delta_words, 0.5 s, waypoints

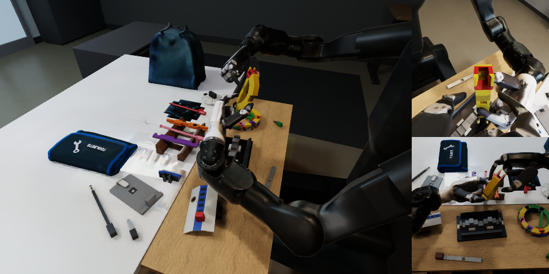R 116 319 620, 22 56 -80, -85 -29 -44, 41, tips 9 86 177, 9 146 190, -6 89 119, -24 94 123, -44 99 121. L 114 354 596, 88 -22 42, -45 -8 89, 47, tips -14 93 177, -13 162 180, 3 103 116, 23 104 115, 41 111 118. Camera 570, 0 63 77, 100 0 0

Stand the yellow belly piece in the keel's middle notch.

R right 2 down 1 near 4 tipaway 0 close 3i500500500r500500500 L right 0 tipaway 0 close 47i500500500
